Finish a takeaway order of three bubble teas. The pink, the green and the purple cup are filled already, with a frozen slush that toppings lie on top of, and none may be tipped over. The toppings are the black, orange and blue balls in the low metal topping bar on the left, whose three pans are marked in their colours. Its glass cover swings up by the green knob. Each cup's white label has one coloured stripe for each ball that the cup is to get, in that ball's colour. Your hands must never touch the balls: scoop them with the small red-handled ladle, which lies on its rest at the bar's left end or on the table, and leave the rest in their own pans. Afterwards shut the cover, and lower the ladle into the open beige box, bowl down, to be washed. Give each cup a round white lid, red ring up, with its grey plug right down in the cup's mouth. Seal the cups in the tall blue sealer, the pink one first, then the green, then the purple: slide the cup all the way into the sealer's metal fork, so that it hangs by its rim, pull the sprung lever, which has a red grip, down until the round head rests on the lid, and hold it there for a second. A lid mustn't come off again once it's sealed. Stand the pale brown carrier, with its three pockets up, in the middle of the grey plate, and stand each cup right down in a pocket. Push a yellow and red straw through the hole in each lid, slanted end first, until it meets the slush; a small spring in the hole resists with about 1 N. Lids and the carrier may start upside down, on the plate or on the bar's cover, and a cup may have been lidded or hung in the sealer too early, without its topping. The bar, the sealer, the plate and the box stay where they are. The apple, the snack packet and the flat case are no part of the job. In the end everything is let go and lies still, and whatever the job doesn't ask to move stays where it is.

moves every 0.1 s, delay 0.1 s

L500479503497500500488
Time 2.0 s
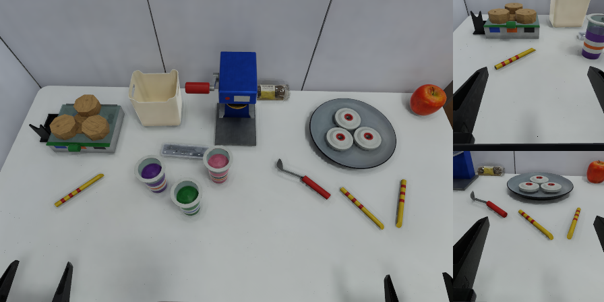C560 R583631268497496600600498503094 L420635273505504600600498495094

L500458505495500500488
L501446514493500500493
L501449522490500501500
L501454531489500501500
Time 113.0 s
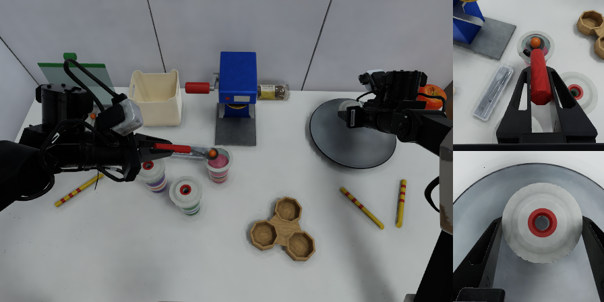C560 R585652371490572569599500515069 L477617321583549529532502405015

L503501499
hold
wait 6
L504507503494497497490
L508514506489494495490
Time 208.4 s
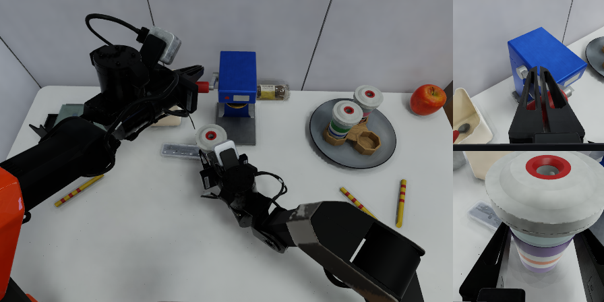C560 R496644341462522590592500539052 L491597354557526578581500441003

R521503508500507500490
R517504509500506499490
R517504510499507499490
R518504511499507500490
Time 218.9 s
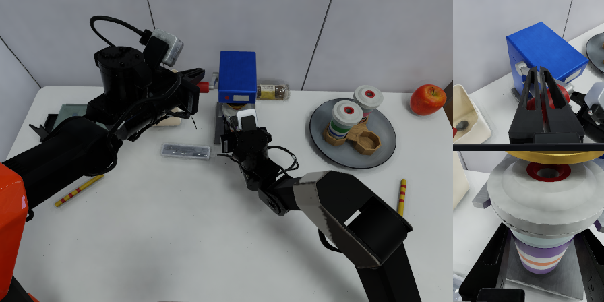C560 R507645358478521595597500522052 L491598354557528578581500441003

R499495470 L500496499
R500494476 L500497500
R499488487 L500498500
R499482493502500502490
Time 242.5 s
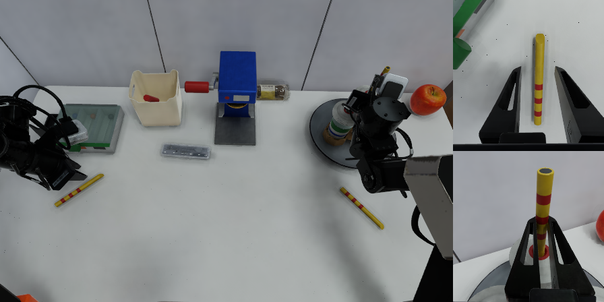C560 R590623371538503592592502462010 L418651325526594523567500425031

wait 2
R500501500500500500515
R500501500500500500515
R500500500500500500511
R500494500
R500493500
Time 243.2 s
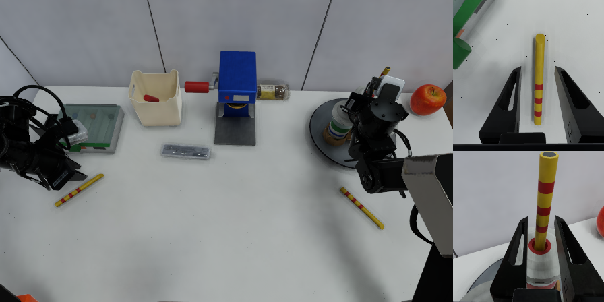C560 R590625371538506592592501462024 L418651325526594523567500425031

R500495500
R500496500
R497492492
R494488485
R491487481
R491489482
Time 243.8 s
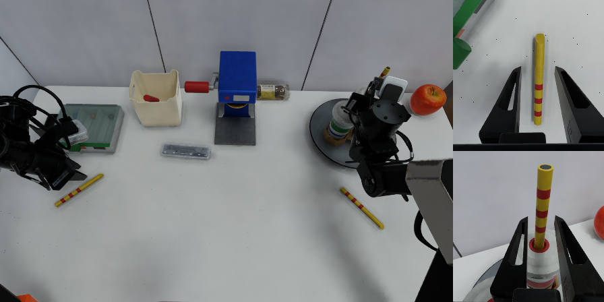C560 R589622368538504592592502462024 L418651325526594523567500425031

R495499483492497499508
R499506483486494498508
R500506481483493497500
R501507481482493497500
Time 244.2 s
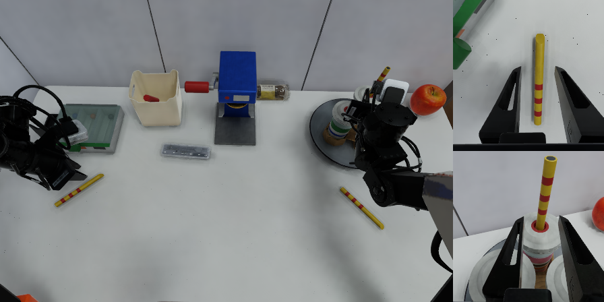C560 R586622361532516593595495468031 L418651325526594523567500425031

R500507482482493497500
R500505482482493497500
R500504482482493497500
R500504483483493497500
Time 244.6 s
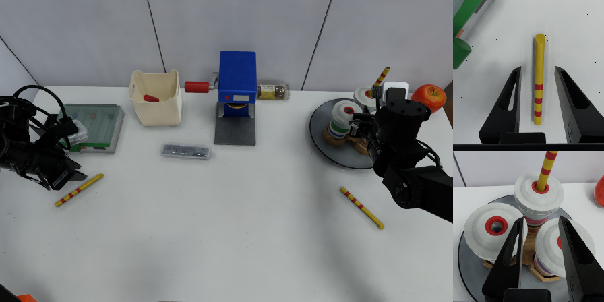C560 R584627352522543588597483484031 L418651325526594523567500425031

R500504483483493497500
R500506482482493497500
R500505483482494497500
R499505483483493497500
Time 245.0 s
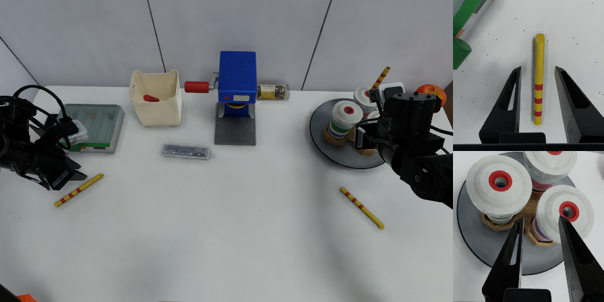C560 R583630345516564576597477499031 L418651325526594523567500425031

R499506484483493497500
R500508483482493497500
R499510484481493497500
R499512483481493497500
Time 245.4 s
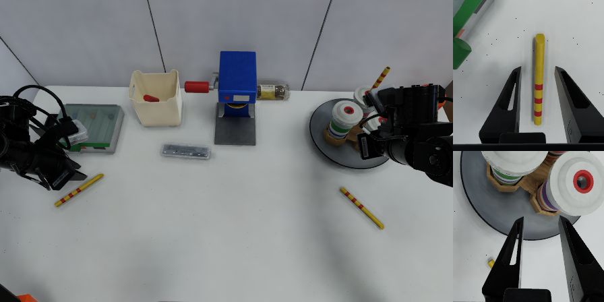C560 R582632338511578561596475515031 L418651325526594523567500425031

R498512484482493497500
R497513483482493497500
R497514483481493497500
R497515483481493497500
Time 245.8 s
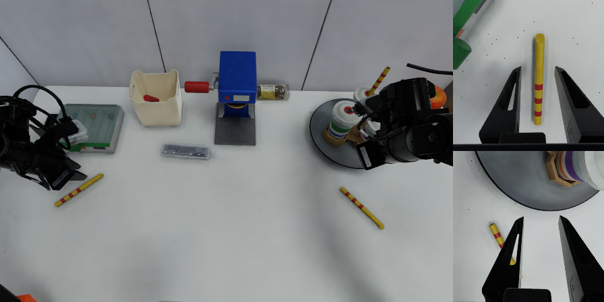C560 R581638330510592537592477533031 L418651325526594523567500425031

R497514484481493497500
R496514483481492497500
R496514483481492498500
R496514483481492498500
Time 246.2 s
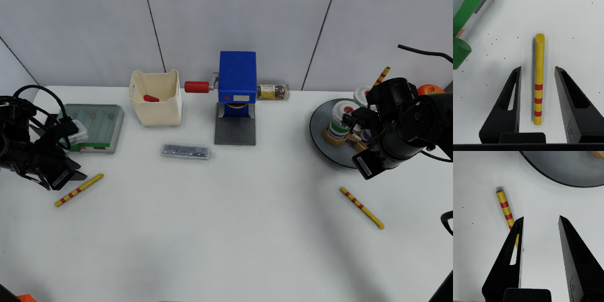C560 R580644322511599512587485547031 L418651325526594523567500425031

R498509491489496498500
R498508492491496498500
R498508490489495498500
R498508490489496498500
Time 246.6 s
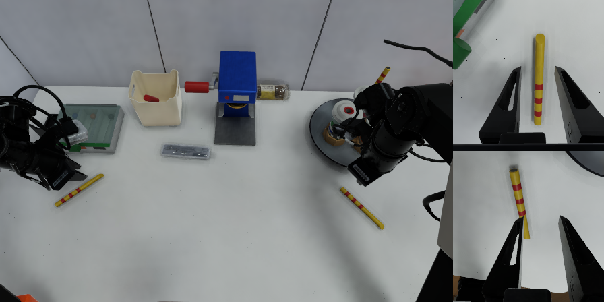C560 R579647317512599497583491555031 L418651325526594523567500425031

R499507494492497499500
R499505495494497499500
R499504495494497499500
R498505494493497499500
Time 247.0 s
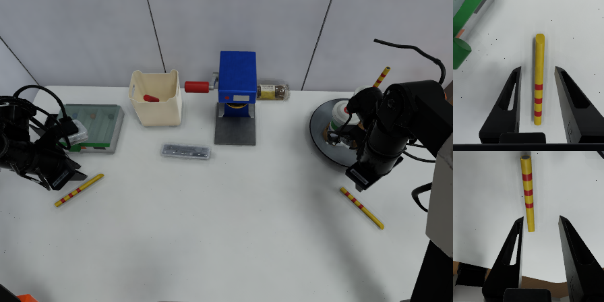C560 R579649315514598488581496559031 L418651325526594523567500425031

R499506494493497499500
R499506494493497499500
R499504497496498499500
R499502499
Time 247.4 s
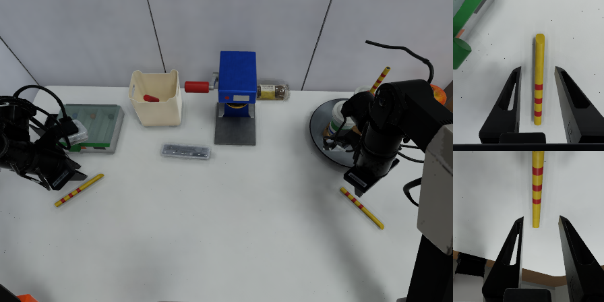C560 R578651313515597480579500562031 L418651325526594523567500425031

hold
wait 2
R502512498
R504524496
R505528493
